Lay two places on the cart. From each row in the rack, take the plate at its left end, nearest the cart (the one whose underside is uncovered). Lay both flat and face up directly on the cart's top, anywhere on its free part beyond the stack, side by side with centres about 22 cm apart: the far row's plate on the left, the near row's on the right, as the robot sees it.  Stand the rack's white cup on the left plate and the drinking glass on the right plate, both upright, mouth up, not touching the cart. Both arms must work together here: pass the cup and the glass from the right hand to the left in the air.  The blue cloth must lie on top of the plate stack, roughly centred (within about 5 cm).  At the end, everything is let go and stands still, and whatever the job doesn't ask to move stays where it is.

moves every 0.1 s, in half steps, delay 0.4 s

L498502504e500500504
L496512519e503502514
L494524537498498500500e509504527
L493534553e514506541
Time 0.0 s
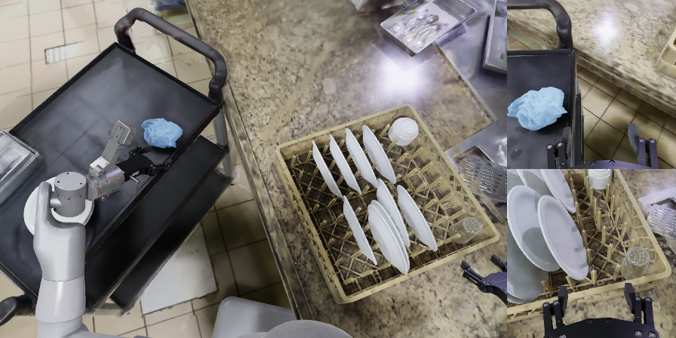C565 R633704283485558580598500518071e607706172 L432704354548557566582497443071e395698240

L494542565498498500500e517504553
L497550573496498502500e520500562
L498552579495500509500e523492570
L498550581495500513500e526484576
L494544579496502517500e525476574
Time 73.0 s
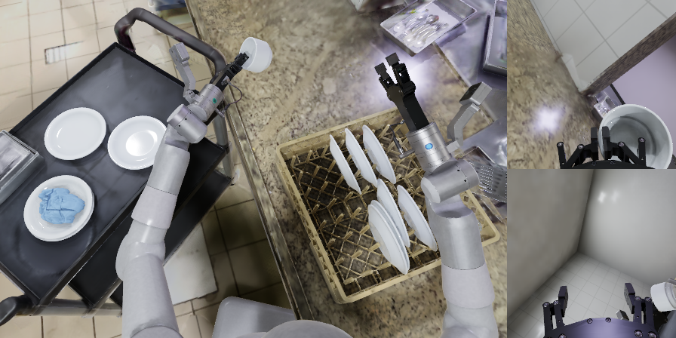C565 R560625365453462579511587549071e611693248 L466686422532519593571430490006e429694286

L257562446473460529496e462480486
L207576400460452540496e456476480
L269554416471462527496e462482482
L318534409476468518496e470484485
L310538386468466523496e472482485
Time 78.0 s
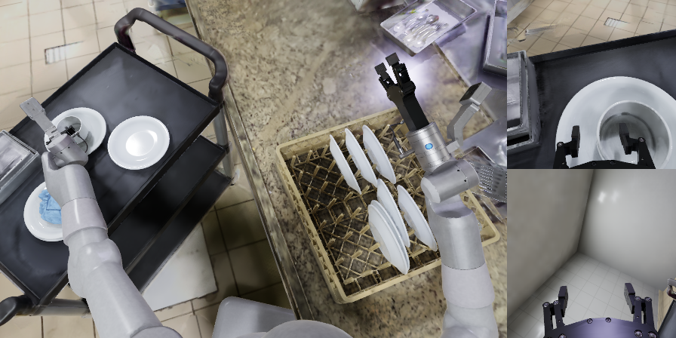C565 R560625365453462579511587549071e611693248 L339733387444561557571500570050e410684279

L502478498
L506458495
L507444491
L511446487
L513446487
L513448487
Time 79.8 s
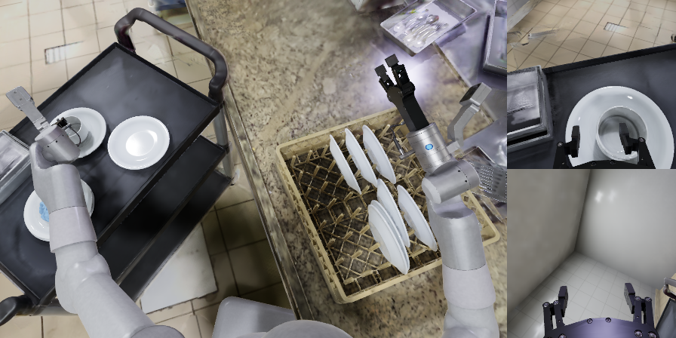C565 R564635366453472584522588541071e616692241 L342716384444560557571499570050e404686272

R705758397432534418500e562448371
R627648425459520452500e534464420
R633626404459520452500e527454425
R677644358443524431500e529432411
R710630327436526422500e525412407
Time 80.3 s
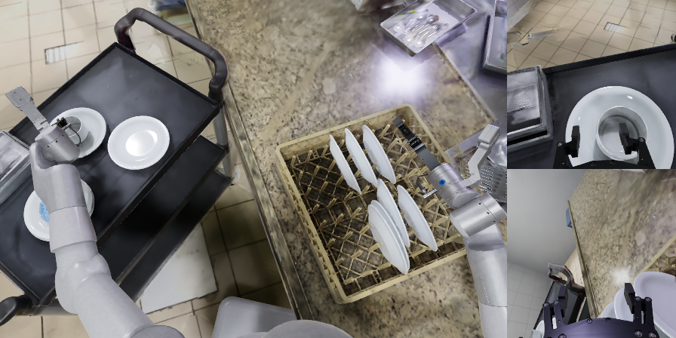C565 R600690355478536591573568490071e628687221 L342716384444560557571499570050e404686272

R673580338445520433500e515418426
R628540371459514448500e507432449
R575516422475508468500e503456472
R529502469491502487500e501482488
R506496495
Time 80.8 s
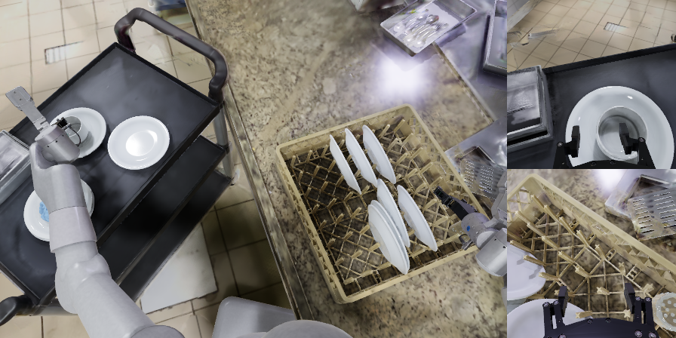C565 R641720321526572564589508455071e634673202 L342716384444560557571499570050e404686272

hold
hold
hold
hold
hold
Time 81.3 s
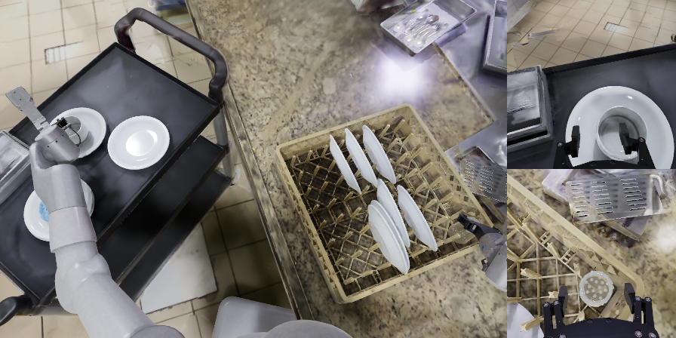C565 R651722311538574555588490453071e635666196 L342716384444560557571499570050e404686272

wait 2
R502508502500500502488
R504516504500500502488
R506522503500502500492
R502522504
R502520504500500502500
R504518504
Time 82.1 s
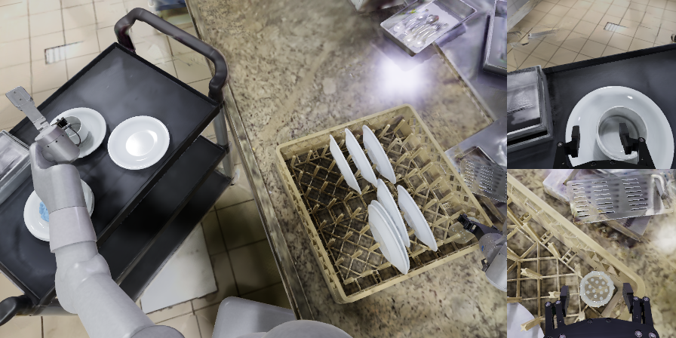C565 R652722312538574555588490453061e635666196 L342716384444560557571499570050e404686272

R504518502
R502516502
R502514502502500502500
R502514502
R504512498
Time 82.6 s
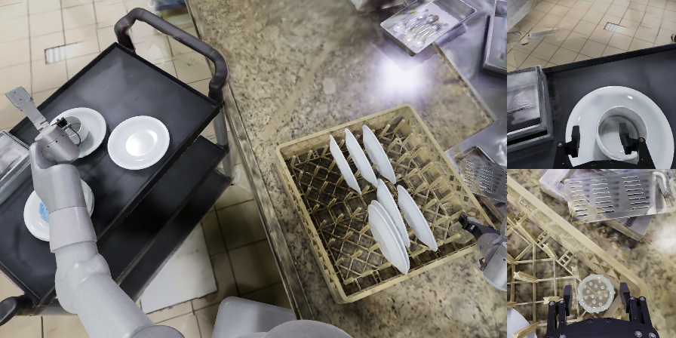C565 R653726313538574556588491453060e635668197 L342716384444560557571499570050e404686272

R502510500
R500512500
R498514500
R500514500
R500514500
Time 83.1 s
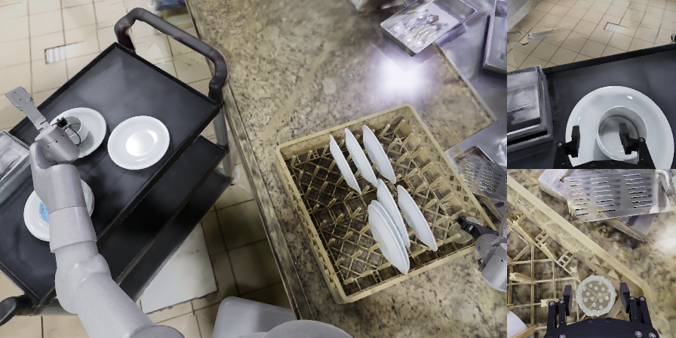C565 R653728313538573557588491453060e635669197 L342716384444560557571499570050e404686272

R500514500
R500514500
R500512500
R500512498
R498508498
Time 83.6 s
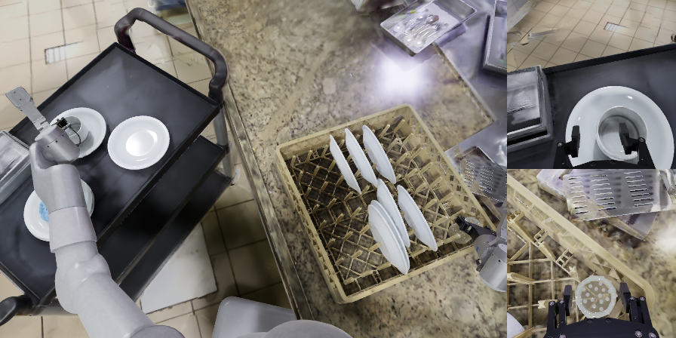C565 R654730313538573557588491453060e635669197 L342716384444560557571499570050e404686272

R498506498
hold
hold
hold
hold
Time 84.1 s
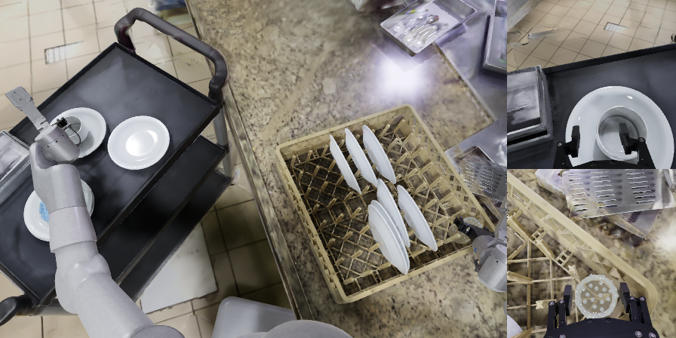C565 R654732313537574557588492453060e635670197 L342716384444560557571499570050e404686272

hold
hold
R500500500500500500460
R500500500500500500460
R500500500500500500460
R500500500500500500460
R500500500500500500460
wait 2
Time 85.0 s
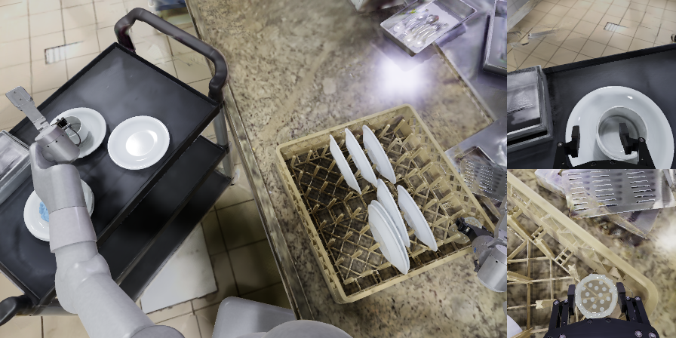C565 R653732313537574556588492453050e635670197 L342716384444560557571499570050e404686272

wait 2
R500488500
R500476500
R502466502
R507460505
R504460504
R504460504
R504460504
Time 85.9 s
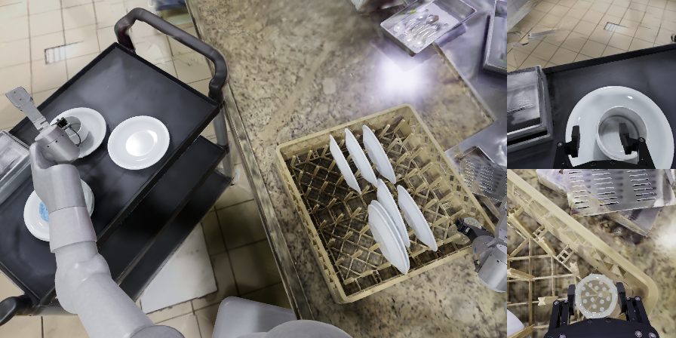C565 R653730313537574556588492453050e635669197 L342716384444560557571499570050e404686272

R504470504
R504470502
R504466502
R506460503
R504460504
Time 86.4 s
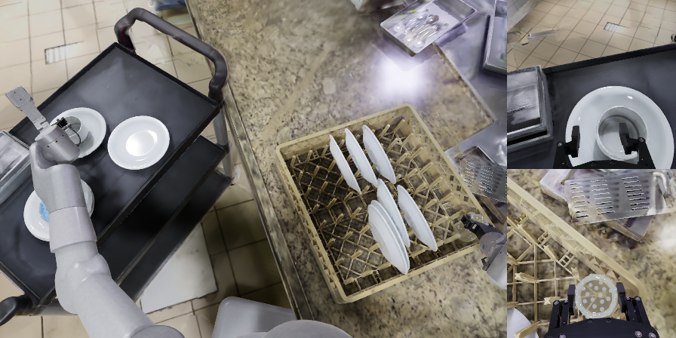C565 R653723313537574556588492453050e635667197 L342716384444560557571499570050e404686272

R504460502
R504460502
R504460504
R504470504
R500470504
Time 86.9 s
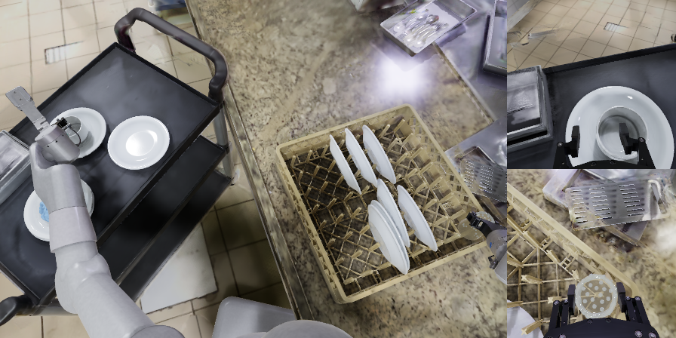C565 R653716313537574556588492453050e635666196 L342716384444560557571499570050e404686272

R498468500
R496462502
R498464502
R498462502
R498462500
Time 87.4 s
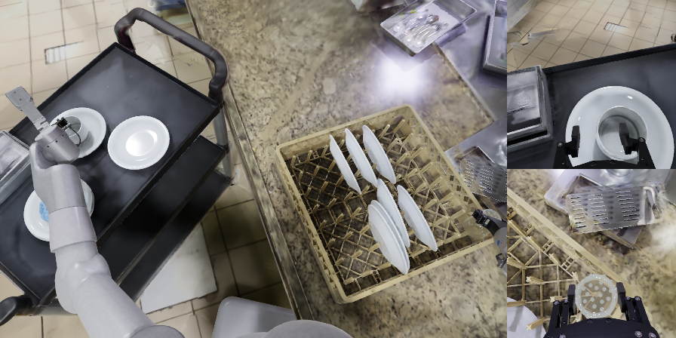C565 R653710313537574556588492453050e635665197 L342716384444560557571499570050e404686272

R496462502
R498464502
R498474502
R500486502
R502492502
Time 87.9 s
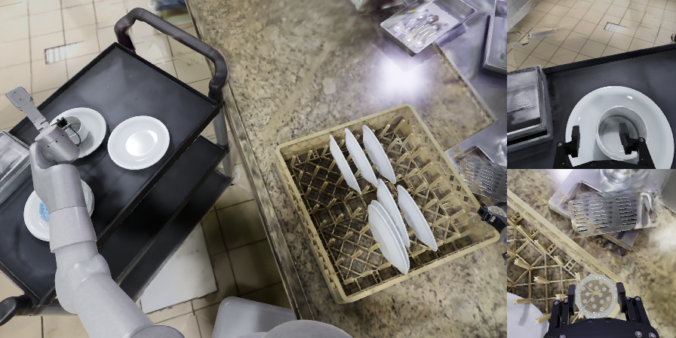C565 R652703312537574555588491453050e635665197 L342716384444560557571499570050e404686272

R502492502
R502492502
R502494502
R502496500
hold
hold
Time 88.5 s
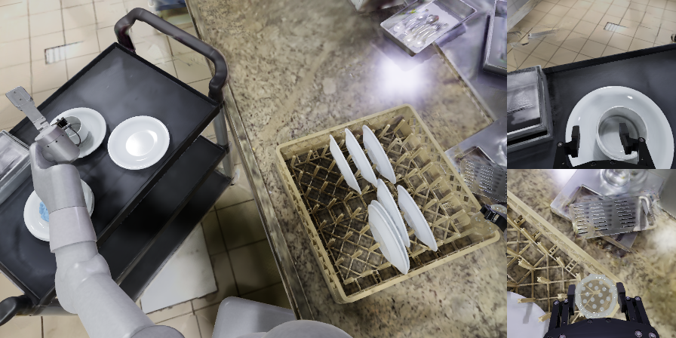C565 R651701312537574556588492453050e635665197 L342716384444560557571499570050e404686272

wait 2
R491500511503500506490e501508506
R460502540512494519490e500522518
R415500579523488534490e498542536
R376488611533482549490e493558555
R338464635542474562490e487568574
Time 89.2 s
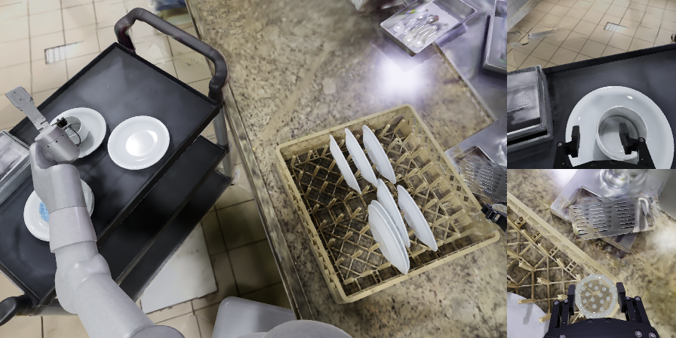C565 R651700313537574557588493453050e635667199 L342716384444560557571499570050e404686272

R312428647549470570490e477572591
R293392643553468573490e466568606
R284354630556466575490e455560615
R290326607553464573490e444548620
R303310580551464569490e435534619
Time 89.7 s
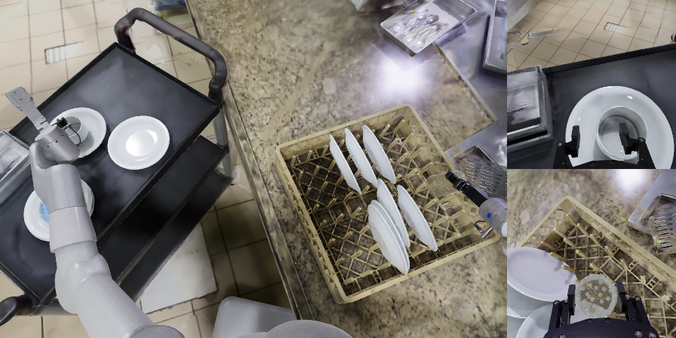C565 R619692341493558581585546475050e632678213 L342716384444560557571499570050e404686272

R322308552548466564490e430522609
R348324527542470554490e431512595
R378352510533476545490e437502579
R409388499525482534490e451498557
R443434496514488519490e469498535
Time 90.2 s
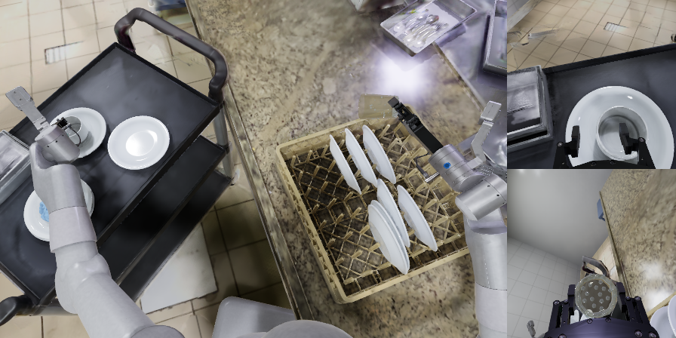C565 R570649366449495586539587528050e620689238 L342716384444560557571499570050e404686272

R474474499505494508490e485498516
R492492499
R496498498
R496500498
R496500498
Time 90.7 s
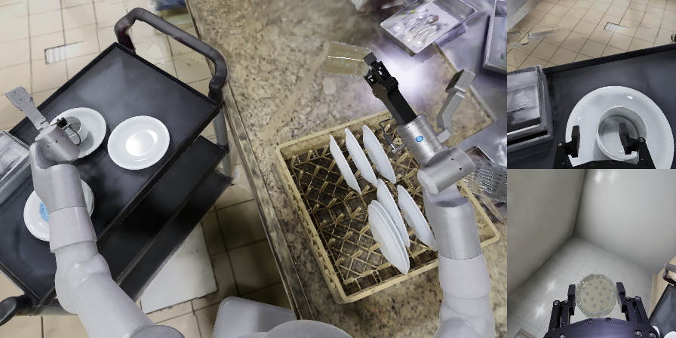C565 R551626367443467575512587548050e609690252 L342716384444560557571499570050e404686272

R494500499
R496500500
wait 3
L517498512502504496500e502500504
L567494546511514489500e511504509
L644484590524526478500e519514514
L719470619533540469500e530522519
L781446623540552460500e538528522
